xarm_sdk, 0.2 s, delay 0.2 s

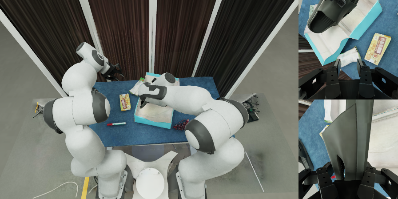R 458 53 205, 16 43 -89, -38 -81 -45, 51. L 580 236 290, 8 -51 -86, -52 71 -47, 34. Camera -149 8 1164, 53 2 -85, 2 -100 0
right.set_servo_cartesian([458.1, 53.0, 204.5, -153.0, 2.0, -24.0])
right.set_gripper_position(510)
left.set_servo_cartesian([580.3, 235.8, 289.6, -151.1, -11.8, -150.2])
left.set_gripper_position(337)

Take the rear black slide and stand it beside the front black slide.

right.set_servo_cartesian([474.7, 48.6, 211.4, -140.1, 1.1, -4.7])
right.set_gripper_position(124)
left.set_servo_cartesian([584.1, 194.8, 294.2, -147.5, -11.2, -156.4])
left.set_gripper_position(336)
